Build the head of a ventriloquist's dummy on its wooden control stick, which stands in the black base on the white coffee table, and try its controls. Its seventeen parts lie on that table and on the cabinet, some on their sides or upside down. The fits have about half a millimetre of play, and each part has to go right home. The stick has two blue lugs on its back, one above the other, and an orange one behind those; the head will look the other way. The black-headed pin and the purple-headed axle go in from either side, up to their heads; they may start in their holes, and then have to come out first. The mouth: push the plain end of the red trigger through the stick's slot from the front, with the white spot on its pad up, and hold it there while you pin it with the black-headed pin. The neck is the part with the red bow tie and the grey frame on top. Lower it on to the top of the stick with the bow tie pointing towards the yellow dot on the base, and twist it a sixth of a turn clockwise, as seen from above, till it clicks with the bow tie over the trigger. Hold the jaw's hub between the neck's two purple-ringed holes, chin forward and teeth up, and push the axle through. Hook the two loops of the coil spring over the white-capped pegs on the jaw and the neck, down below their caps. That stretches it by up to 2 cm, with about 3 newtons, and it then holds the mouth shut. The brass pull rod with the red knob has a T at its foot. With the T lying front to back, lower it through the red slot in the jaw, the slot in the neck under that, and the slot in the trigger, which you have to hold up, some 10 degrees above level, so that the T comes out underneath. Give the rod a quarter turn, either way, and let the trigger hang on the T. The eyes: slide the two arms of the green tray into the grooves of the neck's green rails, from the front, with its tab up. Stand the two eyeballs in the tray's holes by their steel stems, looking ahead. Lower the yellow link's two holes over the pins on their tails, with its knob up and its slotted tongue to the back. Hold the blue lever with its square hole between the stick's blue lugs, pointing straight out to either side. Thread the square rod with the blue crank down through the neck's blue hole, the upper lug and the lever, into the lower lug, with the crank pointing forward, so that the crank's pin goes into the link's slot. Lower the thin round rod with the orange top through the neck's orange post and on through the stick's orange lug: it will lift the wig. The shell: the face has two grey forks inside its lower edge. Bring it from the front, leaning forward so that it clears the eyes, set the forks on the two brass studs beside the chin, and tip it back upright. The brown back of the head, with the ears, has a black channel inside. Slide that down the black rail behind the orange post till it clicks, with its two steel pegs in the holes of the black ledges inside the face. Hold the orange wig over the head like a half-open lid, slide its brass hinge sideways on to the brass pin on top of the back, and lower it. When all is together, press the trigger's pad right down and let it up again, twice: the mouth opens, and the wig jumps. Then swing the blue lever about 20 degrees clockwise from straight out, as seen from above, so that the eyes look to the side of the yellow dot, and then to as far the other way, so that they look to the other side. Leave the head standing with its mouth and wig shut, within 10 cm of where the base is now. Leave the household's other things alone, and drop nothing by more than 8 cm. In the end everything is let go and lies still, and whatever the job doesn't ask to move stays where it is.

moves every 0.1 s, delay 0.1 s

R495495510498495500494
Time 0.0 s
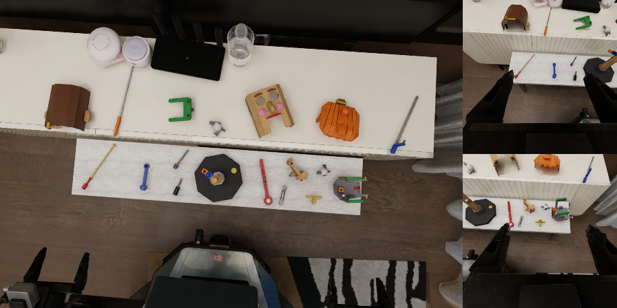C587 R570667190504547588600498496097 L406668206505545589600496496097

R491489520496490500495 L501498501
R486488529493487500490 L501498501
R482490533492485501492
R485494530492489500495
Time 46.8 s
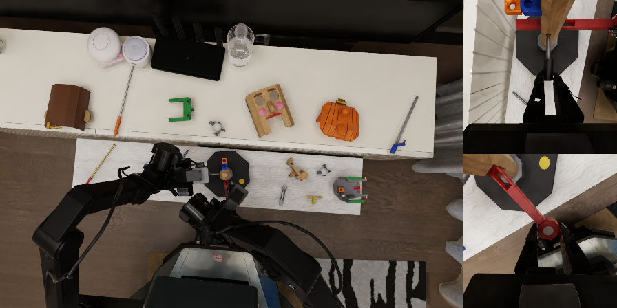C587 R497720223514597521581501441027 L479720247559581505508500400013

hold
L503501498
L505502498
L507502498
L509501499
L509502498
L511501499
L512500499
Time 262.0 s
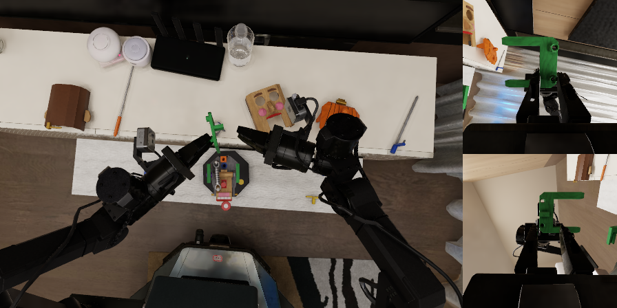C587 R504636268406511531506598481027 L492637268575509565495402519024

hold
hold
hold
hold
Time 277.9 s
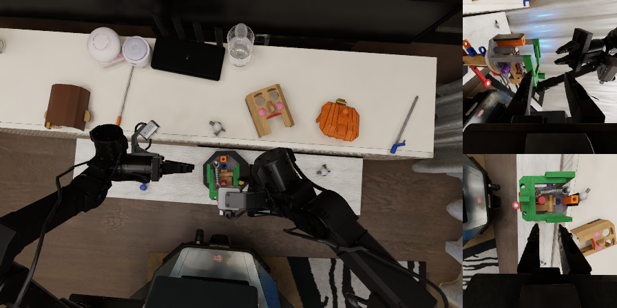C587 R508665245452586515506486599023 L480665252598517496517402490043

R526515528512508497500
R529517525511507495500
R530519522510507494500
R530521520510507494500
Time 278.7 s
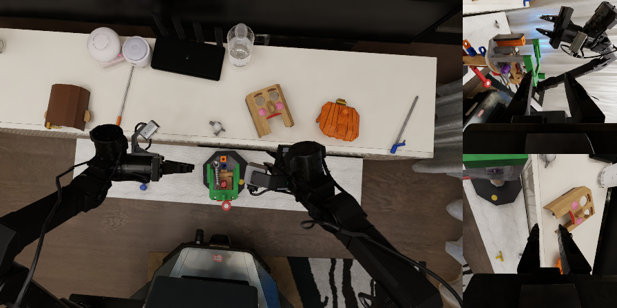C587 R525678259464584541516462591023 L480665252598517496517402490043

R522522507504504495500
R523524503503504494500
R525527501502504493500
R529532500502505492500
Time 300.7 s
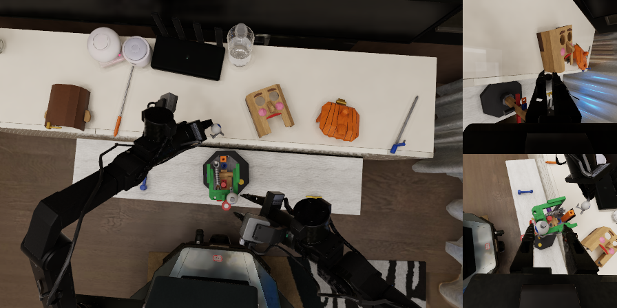C587 R505656233421554529526487596037 L488682282565562544570429497010

R506506509497483499508 L499460489512515503491
R506509510496484501506 L498462488512515503491
R507513511495485504500 L499466486511516503491
R508517512494485505500 L499470486511515503491
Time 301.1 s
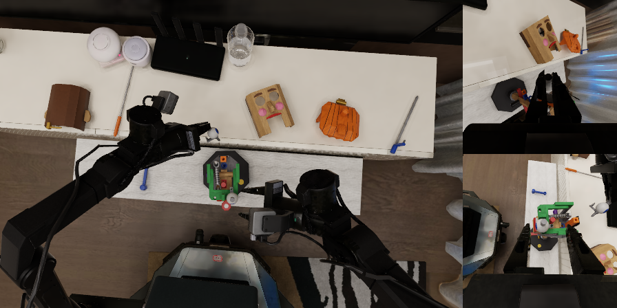C587 R507656234415552506501490599045 L488668277571559538570435470010

R510523515492488507500 L500475485510515502491
R510527517491489510500 L501478483510516502491
R511530518491493510500 L501482483510516503491
R512531518490497509500 L501484482510516503491
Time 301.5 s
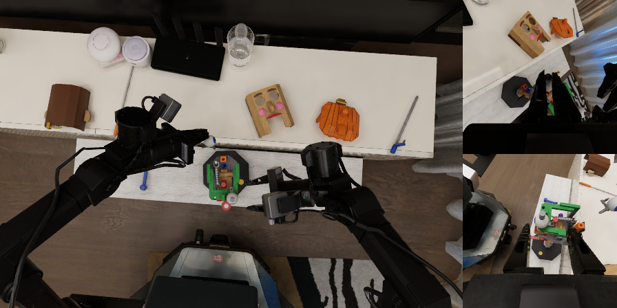C587 R509661237409541489485495599045 L488661271576557531564443448010

R508522512493499505500 L502486482510516502491
R504514507496500500500 L502488482510516502491
R501505503 L502491481510516501491
R500500502 L502492481509517501491
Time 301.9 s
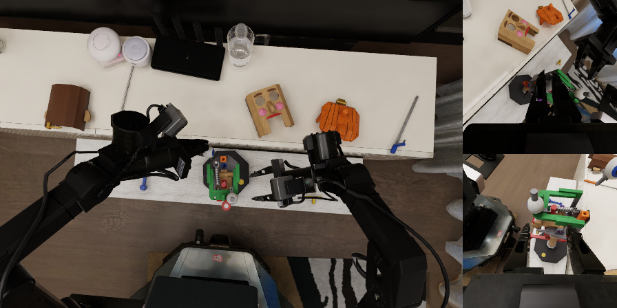C587 R512668241408535484483502599045 L489656263580556520549456425010

L502494481509517501491
L503497480509516501491
L504497480509516500491
L503497479509517500491
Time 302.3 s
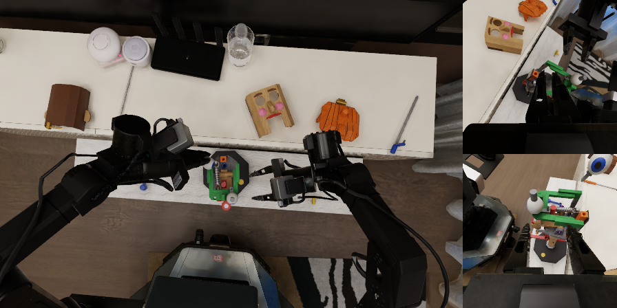C587 R512668241408535484483501599045 L490655256583555508530468410010

L503500479509517500491
L503503479508517499491
L503504478507517498491
L503505478507517499491
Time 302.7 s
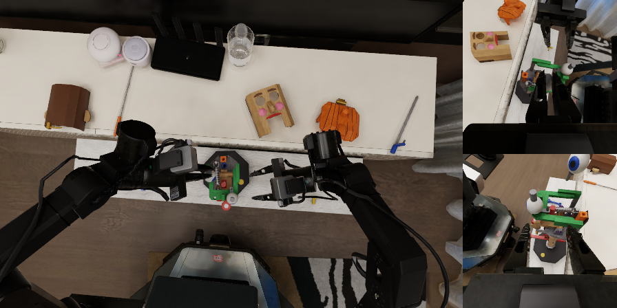C587 R512668241408535484483501599045 L491655249584554497509480403010

L503505478508517498491
L504504480507516497491
L502503487504510498491
L502504488502508499491
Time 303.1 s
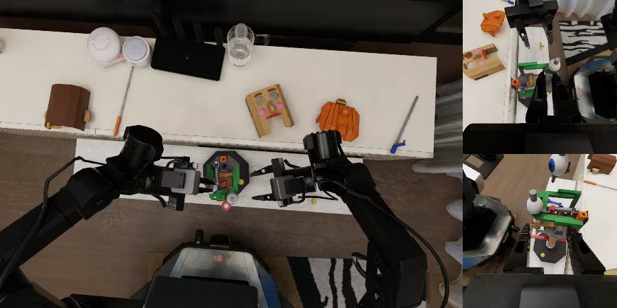C587 R512668241408535484483501599045 L492656241584552485487491401010

L502503489503509498491
L502503489503508498491
L501503491502507498491
L501501494502505498491
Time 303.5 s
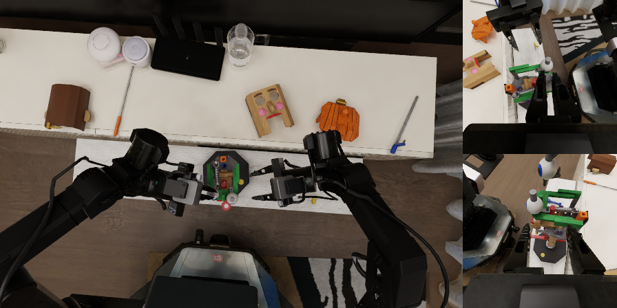C587 R512668241408535484483501599045 L492657237583552478476496403010

L501501494502504499491
L501502493502505499491
L501502492502506498491
L501502495501504499491
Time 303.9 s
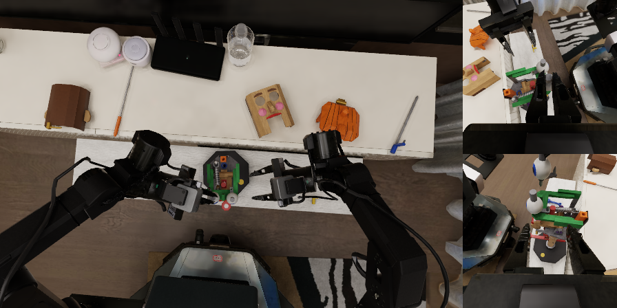C587 R512668241408535484483501599045 L492657235582551474470500405010

L501502498
L500501499
hold
hold
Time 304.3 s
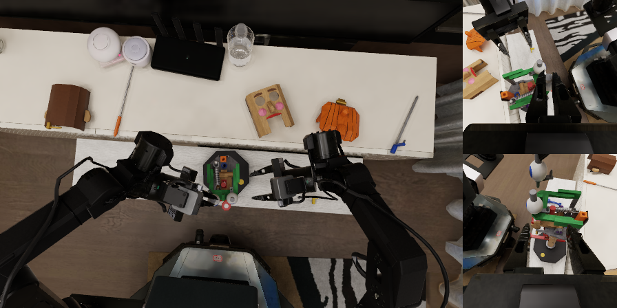C587 R512668241408535484483501599045 L492658234582551472468500405010

L500503500503500499491
L499506500506500498491
L499506500505500499491
L498502500
hold
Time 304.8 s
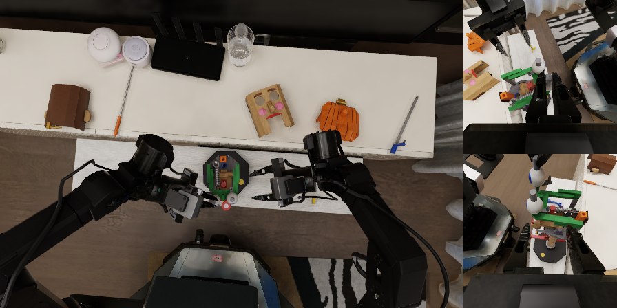C587 R512668241408535484483501599045 L492660233582551473467504406010

L499498501
L500499502
hold
hold
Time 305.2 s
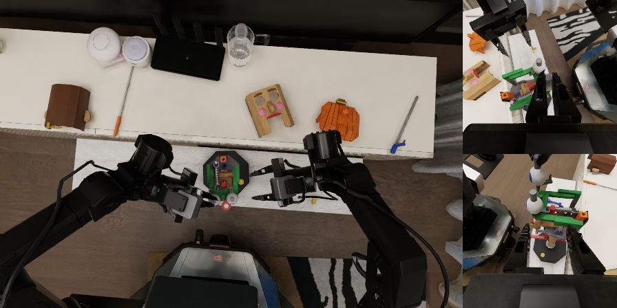C587 R512668241408535484483501599045 L492659233582550474467505406010

L499503502501499499491
L498505503
L497505501
L498503501
hold
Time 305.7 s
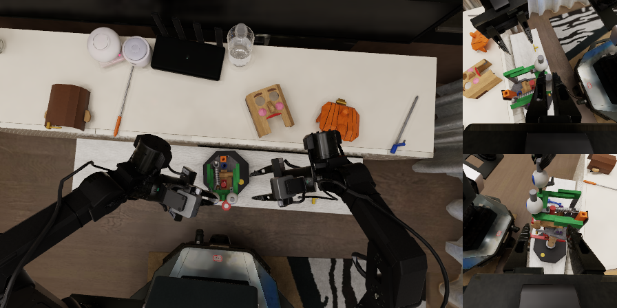C587 R512668241408535484483501599045 L492661234583551475468507406010

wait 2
L500500499
L501499497
L501499497
L500499499
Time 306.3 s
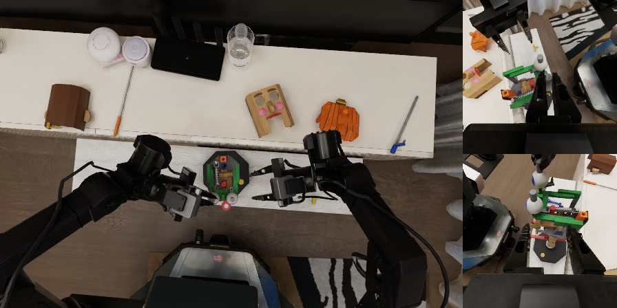C587 R512668241408535484483501599045 L492661234583551476468507406010

hold
hold
L501503499
L501505499
L501508499499500501491
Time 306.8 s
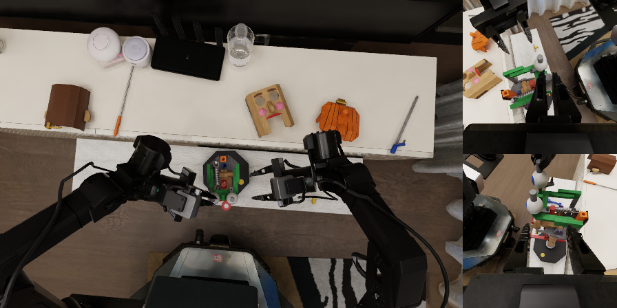C587 R512668241408535484483501599045 L492661234583550476468507406010

L500509500
L500509500
L500509500
L500509500
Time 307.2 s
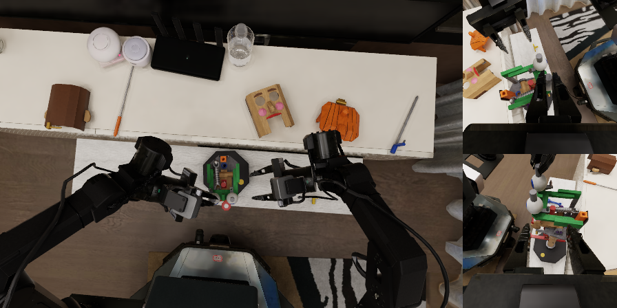C587 R512668241408535484483501599045 L492663233583550476468507406010

L499510501
L499508501
L499506501
L500503501
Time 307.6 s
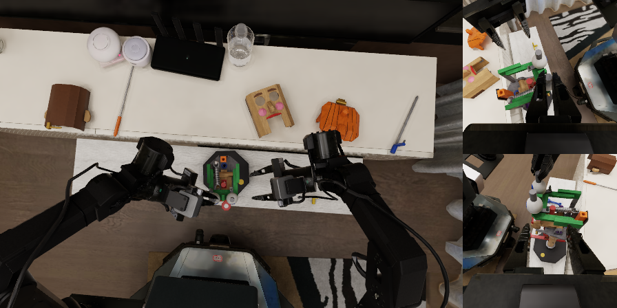C587 R512668241408535484483501599045 L492665233583551476468507405010

L500503501
L499503501
L499503501
L500502500
hold
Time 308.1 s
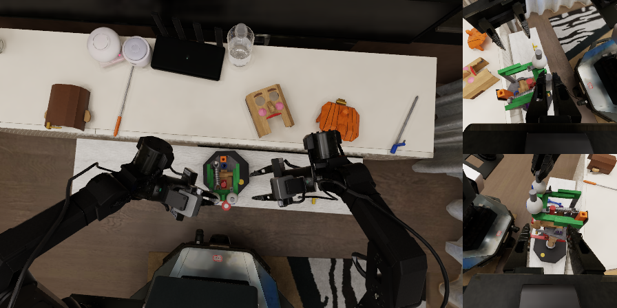C587 R512668241408535484483501599045 L492665234583550475468507406010

hold
L500501500500505501491
L500500499500510501491
L500501500499514501491
L500500501499516501491
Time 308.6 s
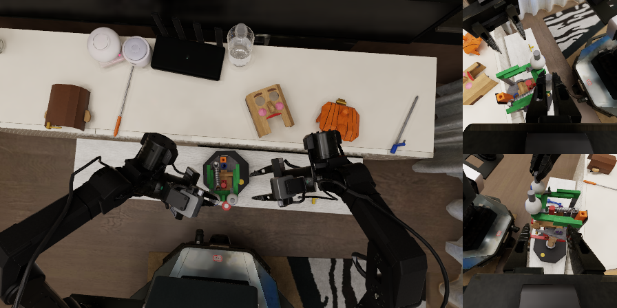C587 R512668241408535484483501599045 L492665233580550468458508409010

L500501501498514502491
L500500502498512501491
L501499503500506500491
L500501502
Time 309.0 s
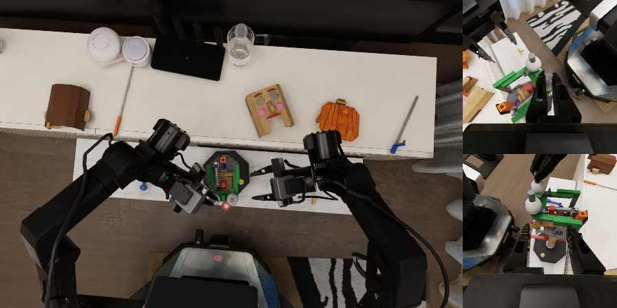C587 R512668241408535484483501599045 L492665233572550453442506419010

hold
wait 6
L500500499
L501501498500501501491
L501501498500501501514
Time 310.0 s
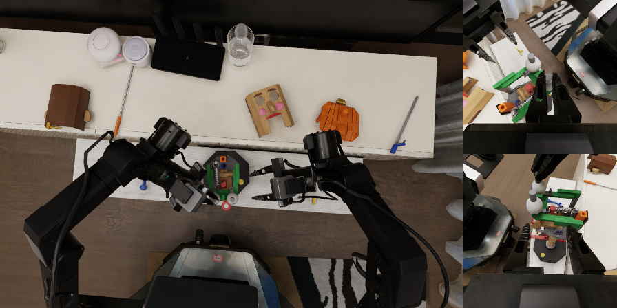C587 R512668241408535484483501599045 L492665233572551452442506419010

L501502498499501500510
L501501498499501500507
L501499498
L501497498
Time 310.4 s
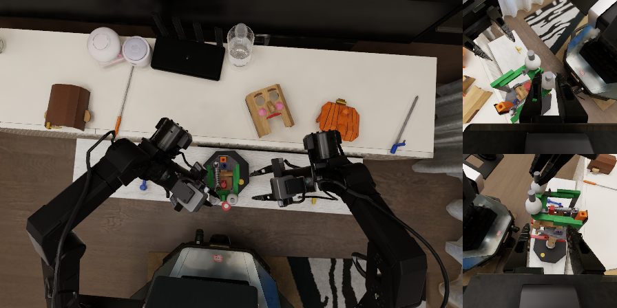C587 R512668241408535484483501599045 L492667233571552452441505419019

L501497498
L496494502
L491492506
L484487513
L479484516
